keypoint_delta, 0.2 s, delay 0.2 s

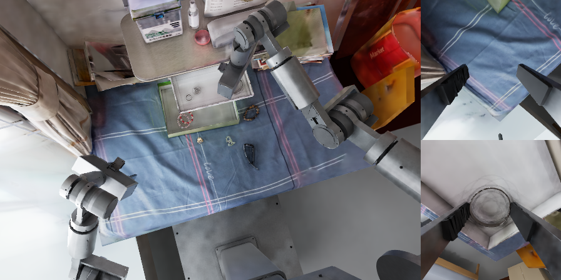R 80 969 385, 0 100 0, 45 0 89, 58. L -277 1026 106, 14 97 22, 85 0 -53, 70. Camera 1198, 0 98 20, 100 0 0

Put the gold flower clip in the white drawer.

R499501500496500488508500512 L500500500496500503504500498
